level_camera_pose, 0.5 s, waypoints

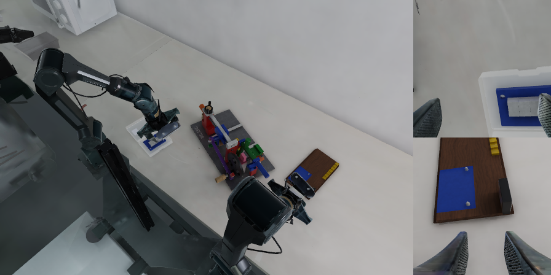R 292 843 369, 54 66 52, 63 10 -77, 33. L -159 830 619, 18 98 10, -82 20 -54, 84. Camera 907, 0 81 58, 100 0 0
R573711342554566552563510423033 L460708405518598510418520446084

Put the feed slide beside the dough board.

R582711343558561554568500427034 L450708407503600502423504436085
